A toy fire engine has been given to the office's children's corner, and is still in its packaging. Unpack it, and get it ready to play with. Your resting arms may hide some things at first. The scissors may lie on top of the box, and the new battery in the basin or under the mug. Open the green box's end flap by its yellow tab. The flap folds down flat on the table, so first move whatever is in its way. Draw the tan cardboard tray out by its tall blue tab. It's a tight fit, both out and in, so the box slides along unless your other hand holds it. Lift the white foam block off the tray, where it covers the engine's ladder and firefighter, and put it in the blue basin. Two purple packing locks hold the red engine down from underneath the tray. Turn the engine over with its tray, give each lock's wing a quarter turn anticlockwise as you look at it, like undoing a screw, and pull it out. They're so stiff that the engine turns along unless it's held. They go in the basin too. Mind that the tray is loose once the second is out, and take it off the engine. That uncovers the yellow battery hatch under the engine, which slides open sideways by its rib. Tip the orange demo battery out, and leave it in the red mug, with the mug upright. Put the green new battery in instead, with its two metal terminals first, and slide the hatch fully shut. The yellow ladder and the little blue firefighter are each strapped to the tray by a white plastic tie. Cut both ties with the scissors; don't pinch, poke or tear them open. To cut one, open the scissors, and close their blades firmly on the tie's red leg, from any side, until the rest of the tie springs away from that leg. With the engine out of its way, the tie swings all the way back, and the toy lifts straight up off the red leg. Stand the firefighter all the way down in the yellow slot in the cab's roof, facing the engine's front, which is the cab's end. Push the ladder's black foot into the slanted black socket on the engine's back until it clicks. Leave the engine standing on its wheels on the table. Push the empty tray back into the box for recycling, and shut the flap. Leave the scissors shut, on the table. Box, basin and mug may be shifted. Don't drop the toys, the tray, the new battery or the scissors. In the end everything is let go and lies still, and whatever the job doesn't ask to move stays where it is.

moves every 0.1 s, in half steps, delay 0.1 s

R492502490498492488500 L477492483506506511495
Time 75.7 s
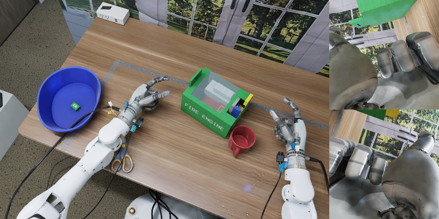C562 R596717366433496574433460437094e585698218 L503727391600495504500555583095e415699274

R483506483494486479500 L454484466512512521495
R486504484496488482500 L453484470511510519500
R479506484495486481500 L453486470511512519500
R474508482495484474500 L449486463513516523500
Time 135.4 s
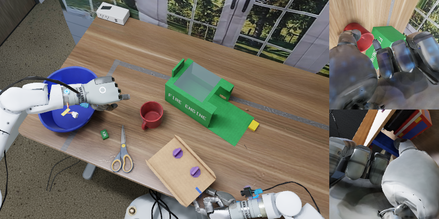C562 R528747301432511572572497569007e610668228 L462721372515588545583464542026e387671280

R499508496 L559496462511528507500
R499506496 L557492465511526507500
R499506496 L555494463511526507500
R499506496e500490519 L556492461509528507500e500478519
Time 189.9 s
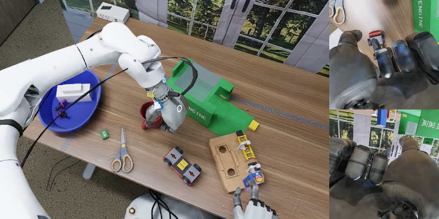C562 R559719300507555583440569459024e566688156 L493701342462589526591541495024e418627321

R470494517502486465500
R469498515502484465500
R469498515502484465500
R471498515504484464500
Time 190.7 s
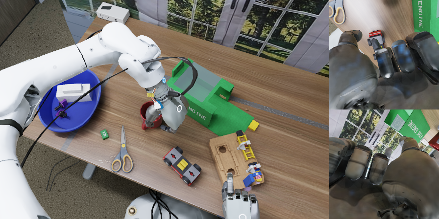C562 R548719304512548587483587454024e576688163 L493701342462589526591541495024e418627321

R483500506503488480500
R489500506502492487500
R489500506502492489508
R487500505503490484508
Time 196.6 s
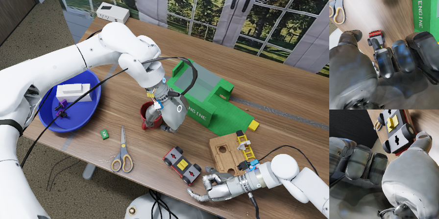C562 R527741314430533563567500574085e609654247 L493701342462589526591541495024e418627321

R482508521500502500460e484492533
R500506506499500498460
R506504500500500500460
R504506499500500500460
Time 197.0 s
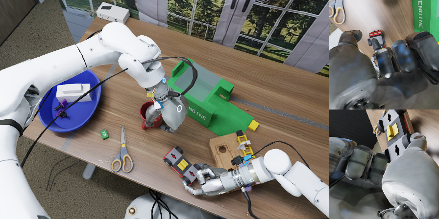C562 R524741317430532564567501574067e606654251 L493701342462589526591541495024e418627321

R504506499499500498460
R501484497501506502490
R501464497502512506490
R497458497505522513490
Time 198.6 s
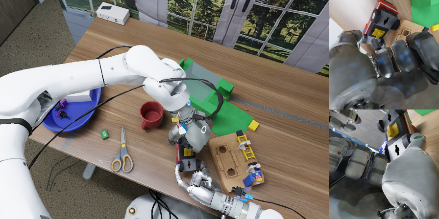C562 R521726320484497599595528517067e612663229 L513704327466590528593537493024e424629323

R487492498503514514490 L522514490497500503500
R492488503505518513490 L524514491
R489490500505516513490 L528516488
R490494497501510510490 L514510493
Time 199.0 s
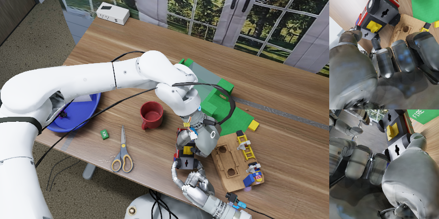C562 R519724320495493600593535507067e609669228 L518706325465590527592538492024e429630325

R494494500503508508490 L510512499499498503500
R495492504503510508490 L511512500
R492492503503510508490 L512514498499498503500
R494494500502510506490 L510514499
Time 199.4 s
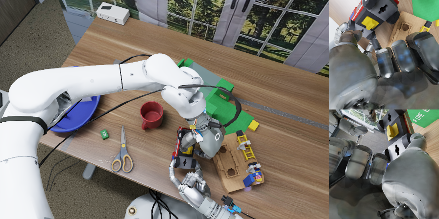C562 R518724320502491600592539502067e607672227 L520708325464590526592539492024e432631325

R494492500503510508490 L508514499501496502500
R492492501501508508490 L508512499
R494494500500506506490 L508510499
R498496501 L504506499
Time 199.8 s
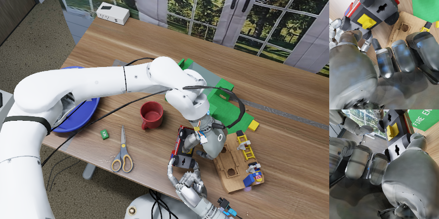C562 R518723320508491599590543497067e606675227 L522710324463589526592540494024e434632325

R496496499
R497496499
R497496499
hold
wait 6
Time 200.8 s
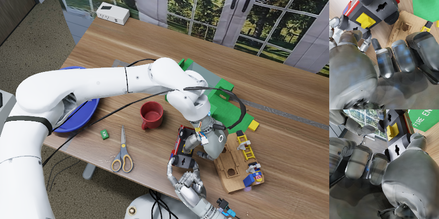C562 R517722320508491599590543496067e606676227 L522711324463589526591540494024e434633325

L494516508498500501500
L487534517494500500500
L489540517494500500500
L497536514
L518526504
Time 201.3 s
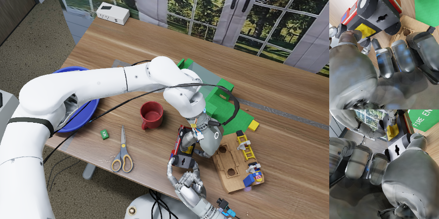C562 R517722320508491599590543496067e606676226 L520717328463590523592540493024e436636325

L535522496
L540522494
L541522496
L530516496
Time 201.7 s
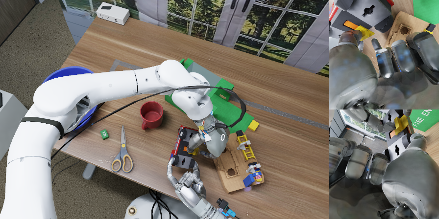C562 R517723320509491599590543496067e606676226 L528721328463590523592539493024e441638326

L518510498
R493496498 L502494493
R490494497 L492482488
R491494499 L499468479
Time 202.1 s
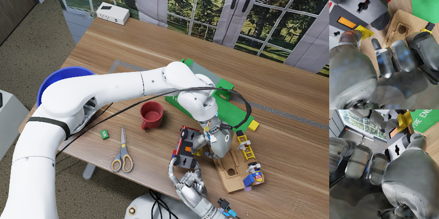C562 R517723320509491599590543496067e606676226 L528722328462590523591540494024e444638326

L514458469
R503504501 L515470476
R505504502 L507486491
R505506502 L501494497
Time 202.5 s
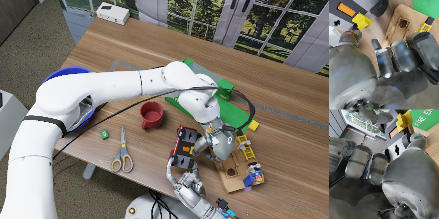C562 R516722320508490599590544497067e606676227 L529717324463590523592540493024e442636326

R505506502 L501494497
R506506504 L503496497
R508506504 L503496497
R507506502 L503496497
R508506504 L503496497
R508506504 L503496497
R508506504 L501496497
R508506504
R508506504
R505506502
R503504501
R503504501
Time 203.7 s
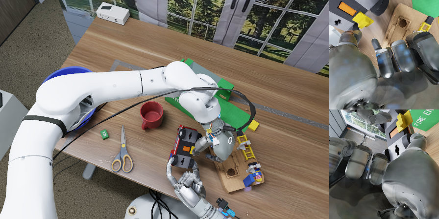C562 R517722320508491599590543497067e606676227 L529716324463590523592540493024e441636326

R503504501
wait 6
L482480496500510487500
L465458491500520477500
L447456500501522472500
L438464505502524470500
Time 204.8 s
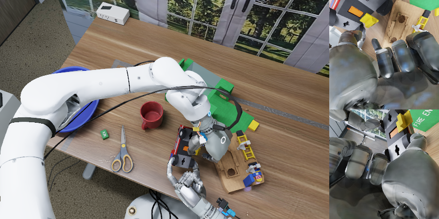C562 R517722320508491599590543496067e606676227 L524710323478594527595527482024e432636325

L457484505500512483500
L458490509502508482500
L448490514508514474500
L450492514504508482500
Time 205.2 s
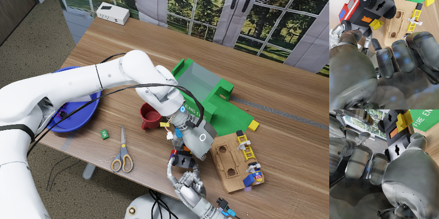C562 R517722320508491599590543496067e606676227 L513707327497595532595512473024e417637320

L453498512510502481500
L445504520518498474500
L435520519522488479500
L443532512524480485500
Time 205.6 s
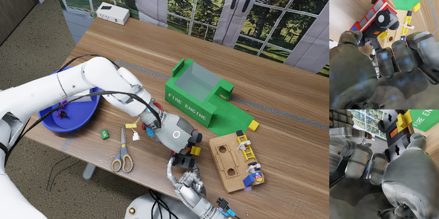C562 R517722320508491599590543496067e606676227 L502707332509589544597502476024e399640309

L448540504520480491500
L451542500515482495500
L471528497508488497500
L475524496506490500500
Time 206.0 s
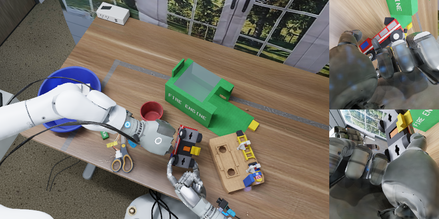C562 R517722320508491599590543496067e606676227 L494713333507583555599499488024e386639295

L474524503508490499500
L468528501506490500500
L483518500504494499500
L484518502504494499500e489524468
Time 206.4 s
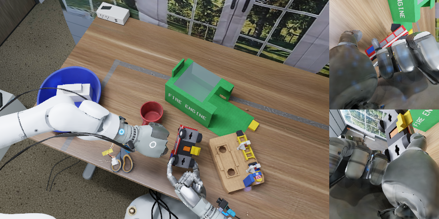C562 R517722320508491599590543496067e606676227 L490716334505580560600499493024e382640289

L481518505504492501500
L482516504503492501500
L484514504502494499500
L483514506502494499500
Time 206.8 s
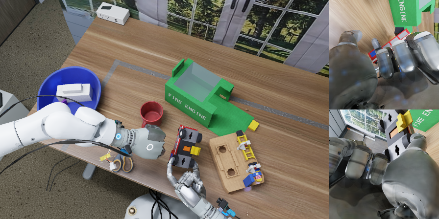C562 R517722320508491599590543496067e606676227 L487719334503578562600499497024e381642285

L483514506503494501500
L485514505503494501500
L489510506e495512487
L492506503e497512492
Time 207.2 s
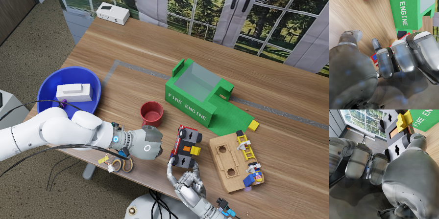C562 R517722320508491599590543496067e606676227 L485720335501577563600499500024e380644282

L497504503
L497504503
L497504503
L497502503
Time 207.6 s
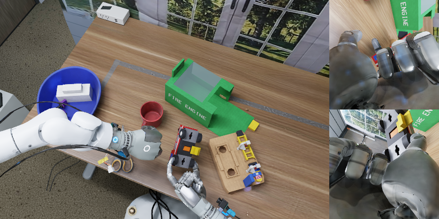C562 R517722320508491599590543496067e606676227 L485720335501577563600499500024e379645281

L498502505
L497504503
L497504503
L497502503
L497502503
L497502503
L497504503
L497504503
L480516509504494501500
L460530514509488501500
R491490512492502513490 L448542510509484501500e482576432
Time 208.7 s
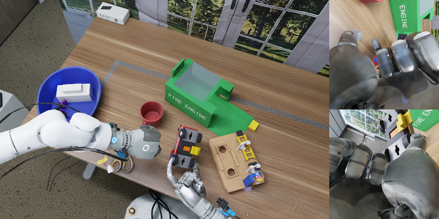C562 R517722320508491599590543496067e605676227 L482722337499574567600499503024e378648277

R483480523482504526490 L450544507506484500500e486602424
R472470527481502530490 L455540505506486498500
R470466528482500532490 L458534509508486499500
R470468530482502532490 L455536505506486500500
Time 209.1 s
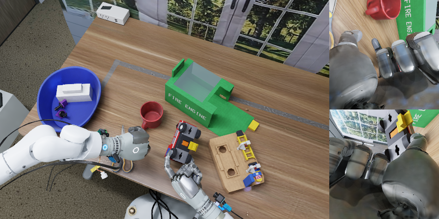C562 R514719326512508599579559485067e604676230 L472730340491570571599499513024e376660265

R470468530482502532490 L455536505506488500500e497534444
R468466530482502532490 L454536508506488500500e498530448
R470466534482502532490 L453538506504486501500
R468464535482502534490 L452538509504486501500
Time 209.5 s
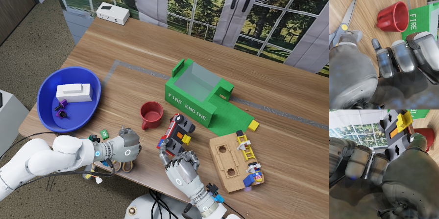C562 R509715333512526596563573472067e602677235 L464736342485565574598498521024e375665255

R470464534482504534490 L450540509505488502500
R470464534484504531490 L450540509505488502500
R470464534484502531490 L450540509504488501500
R470466536482502534490e481514513 L450542507504488501500
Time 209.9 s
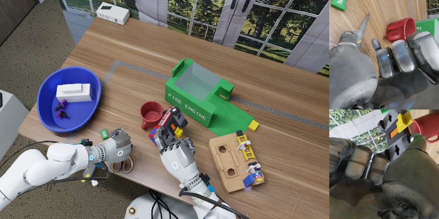C562 R504711340507543590543580459067e598679240 L455742345479561576596498528024e375667249

R470466536484504533490e479516512 L448544508505488502500
R470468536482504534490 L450544507505488502500
R470472536482504532490 L450542507504488501500
R473472537484504531490 L468530501500492500500
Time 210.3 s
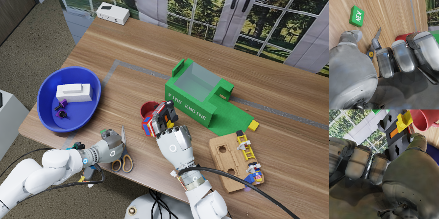C562 R499708348499557582522580445067e594682243 L446749348472557577593497535024e375669244

R470474536482502534490 L483516495
R473478537482504532490 L495506498
R474478541484504531490 L495506498
R474482541482504532490 L495506498
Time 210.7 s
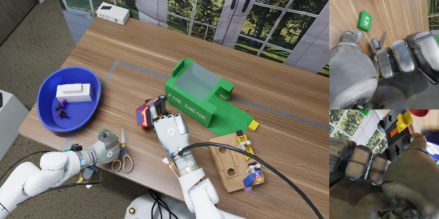C562 R492705355486567573502574433067e588684247 L444750348471557577593497537024e375669243

R479488542482504532490 L495506498
R478488540482504532490 L495506498
R479494542479506531490 L495506498
R479498543479506531490 L497504497
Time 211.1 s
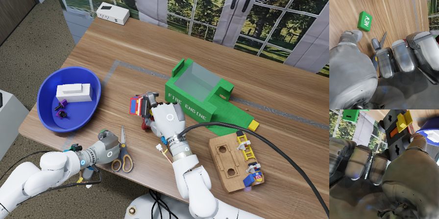C562 R487705362472573562484560422067e581688249 L444751348471557577593497537024e375669243

R479502542482506532490
R488508536484504531490
R492514531486504533490
R505518519498504535490
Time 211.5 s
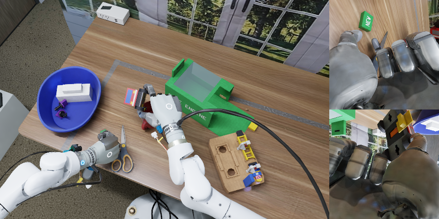C562 R483707369456573553470544415067e574692249 L444751348471558576593498537024e375669243

R513522506507502538490
R518534498509502537490
R521538499509502537490
R516534498508500533490
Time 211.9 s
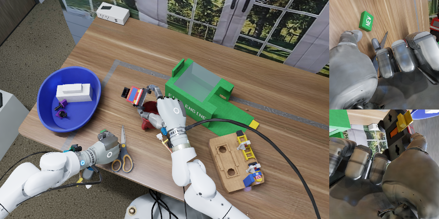C562 R485712370439555558458540418067e570697243 L444751348471558576593498537024e375669242

R513528500506500528490
R511522500506502523490
R506512500505502513490
R504514501502500512490
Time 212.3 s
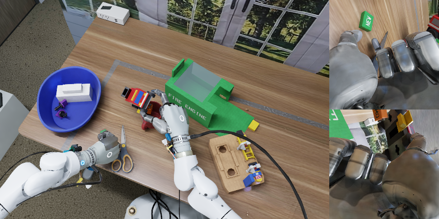C562 R487716369432542560452536420067e566700241 L444751348471558576593498537024e375669242

R504510501504500516490
R504512501504500518490
R506516498504500518490
R506512500504500511490
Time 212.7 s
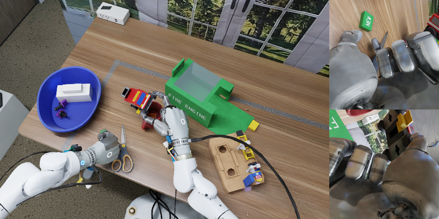C562 R487718369427532560448532421067e563700241 L444751348471558576593498537024e375669242

R504508501
hold
R497494499
R497494499
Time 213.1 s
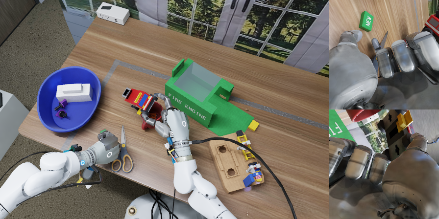C562 R488720369427530561448532421067e562701242 L444751348471558576593498537024e375669242

R500494500
R500494500
R500494500
R500494500
R497494499
R500496500
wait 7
R499472498504502492490
R499446498509502484490
R500444494515502476490
R501460491518504468490
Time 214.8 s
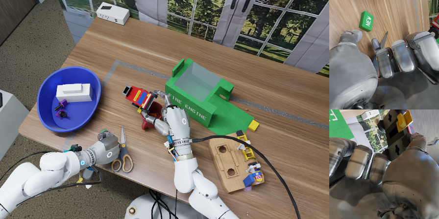C562 R488712369431534564450542424067e565700241 L444751348471558576593498537024e375669242

R504476488518504466490
R505480483518504468490
R507482483518504468490
R508486482518504466490
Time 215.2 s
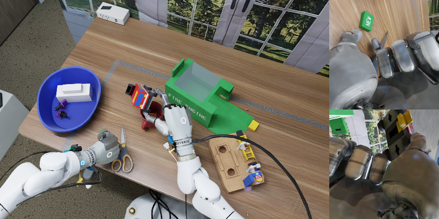C562 R490709366443541571461563433067e571698240 L444751348471558576593498537024e375669242

R510490480518502466490
R511494477518504466490
R512498474518504466490 L495510517
R511498473518504466490 L491522533500502500500
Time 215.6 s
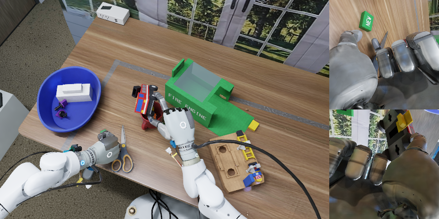C562 R492707362456544578478579443067e577697238 L443752348471558576593498537024e376670244

R515502471518504466490 L487524541
R515502471518504468490 L488520538
R517506471518504468490 L494510524503500501475
R516508469518504466490 L498502511503500501475
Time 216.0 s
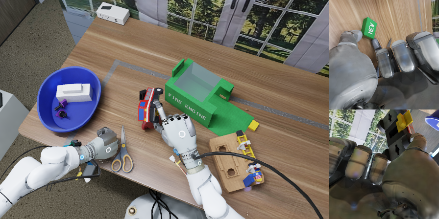C562 R496708356469542586497589455067e583695235 L441756354471558576593498537022e377671247

R518510468518506466490 L509480495496504495482
R518508468518506466490 L517458488491506493482
R518510468516504469490 L535450479483510489482
R518510468516504469490 L549454472478514485490
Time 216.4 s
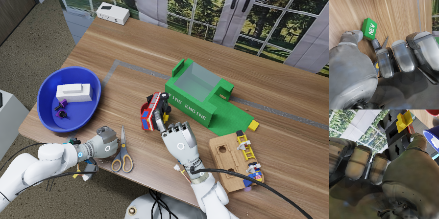C562 R499710349482536592519593467067e587693233 L445751351477565572594495534022e376669249

R512508481510504481490 L534470483485510488490
R512508481510504481490 L535466492487510492490
R517508475514504474490 L548464481480514490490
R515510478510504480490 L540466492487514492490
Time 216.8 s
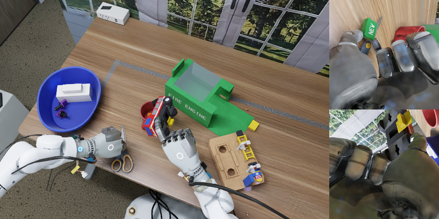C562 R502712345491530595535590475067e590691230 L454745345490577563596491527022e375666255

R515508478512504479490e510498480 L537466495490512495490
R517508471516504473490 L545464484483514495490
R518512479510504481490 L533470492490510497490
R517512477510506480490 L531468497491510499490
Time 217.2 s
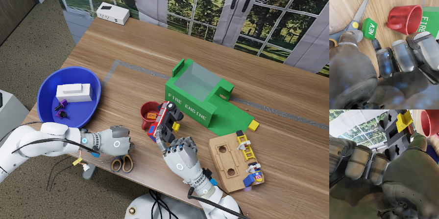C562 R505713340496522597548586482067e593690227 L462738343498582557597489520022e376662264

R519512470515506471490 L541464485485514499490
R525518463516506469490 L547454489487514500490
R524518461516506469490 L543456491489512500490e522508549
R527520463516508467490 L540458488490514501490e525518546
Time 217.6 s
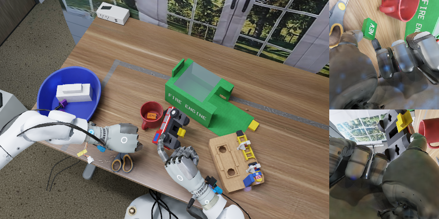C562 R509716333504509599567574491067e596688223 L470731338503588547599491512022e379659273

R527518463516508467490 L545456490490512501490
R526516461516506469490 L543454495492510503490
R526516461516506469490 L538458493491512503490
R529516462518508468490 L536458489491512505490
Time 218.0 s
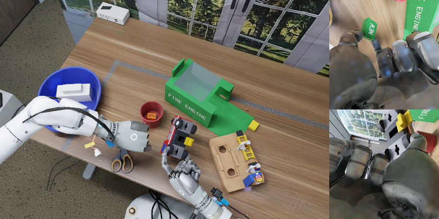C562 R513720325508495600583556496067e600686217 L479723334505592538600492505022e383660283

R529514462516508469490 L539458490491510505490
R518510479508504482490 L540458488492510507490
R507500495 L540460488492508507490
R500494500 L540460488493508509490
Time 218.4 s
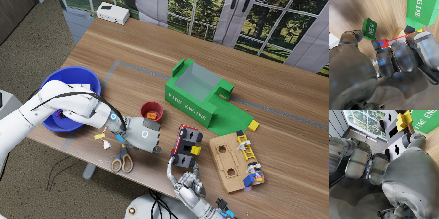C562 R517722321510487599590543497067e602684213 L487715330503595531600497500022e390659293

R500496500 L540462488493508509490
R500496500 L548460485490508512490
R500496500 L555458480487508517490
R500496500 L559458481488506519490
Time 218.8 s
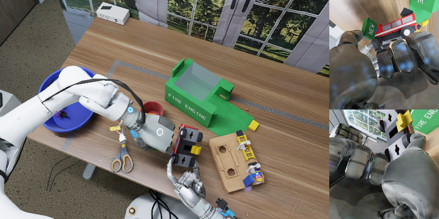C562 R517722321510487599590543497067e602684213 L496708325495597522600506494021e398656304

R500496500 L538472493494504513490
L535482496494502513490
L543486491492500518490
L557488488488500521490
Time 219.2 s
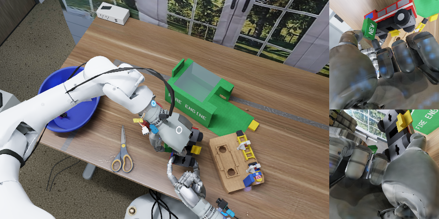C562 R517722321510486599590543497067e602684213 L505703322485598515598517492021e411653313

L557496492487498524490
L551506501488494521490e573466538
L542512504492494518490e560462530
L529512509495494517490
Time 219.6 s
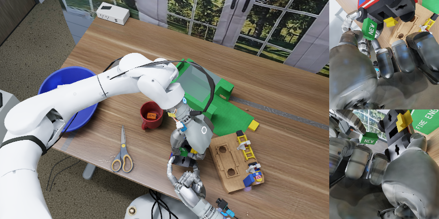C562 R517722321510486599590543497067e601684213 L515704321471595506595530492021e424650320

L517506507497496510490
L515506505498496505490
L513508508498496507490e521470512
L515510505498498507490e523466511
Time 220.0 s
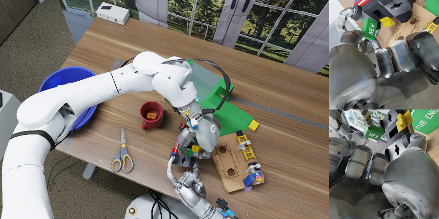C562 R517722321510486599590543497067e601684213 L519706321465594502594535493021e431647323

L510508509498498507490
L511508507498496505490
L511508507498496505490
L511506507498498505490e522478507
